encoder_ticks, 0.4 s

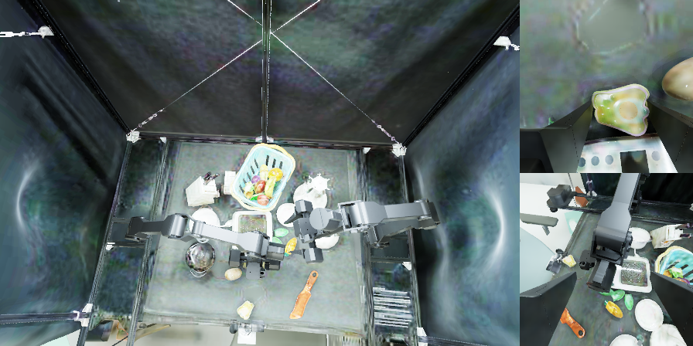R joints 1 74 85 -52 -1 0, -59 -109 308, -13 73 -67, 99 16 -1, 86. L joints -1 137 115 -66 16 84, -119 4 20, -27 2 -96, 6 100 0, 59. Camera -264 -28 1331, 38 2 -93, 3 -100 -1
2054,2892,3014,1452,2041,2051,86,2035,3609,3358,1293,2225,3005,59

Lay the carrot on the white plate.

2043,2914,2994,1428,2024,1972,51,2054,3476,3294,1239,2190,3016,43
